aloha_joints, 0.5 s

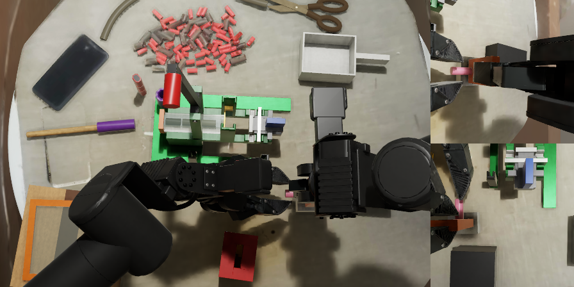R joints -102 -51 144 -138 -152 -18 -55, 255 -183 89, 5 -2 -100, -21 -98 1, 14. L joints -20 24 -59 -110 -9 37 -54, 264 -133 73, -14 -72 -68, -98 20 0, 30. Camera 176 -3 1005, 20 -4 -98, -20 -98 0
[-0.353, 0.416, -1.033, -1.916, -0.152, 0.648, -0.936, 0.28, -1.780, -0.889, 2.508, -2.412, -2.647, -0.306, -0.956, 0.13]

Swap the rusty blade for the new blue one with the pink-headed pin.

[-0.210, 0.553, -0.902, -2.196, -0.107, 0.742, -0.866, 0.28, -1.816, -0.910, 2.503, -2.442, -2.661, -0.297, -0.981, 0.00]
